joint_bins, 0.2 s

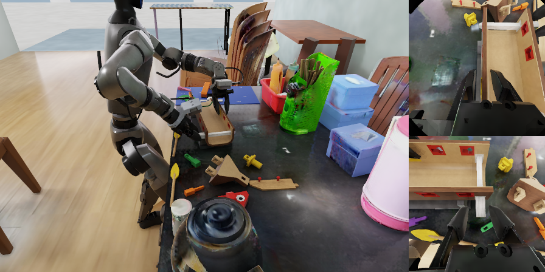R joints 45 -66 14 -46 60 -2 -42, 131 -232 75, 69 -13 -71, -19 -98 -1, 37. L joints -67 -4 -39 49 9 23 -63, 268 -138 89, -13 -66 -74, -98 18 2, 27. Camera -124 -886 519, 33 78 -54, 92 -39 0

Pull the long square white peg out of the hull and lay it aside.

129 128 129 127 126 128 128 111 128 128 128 127 128 128 128 80
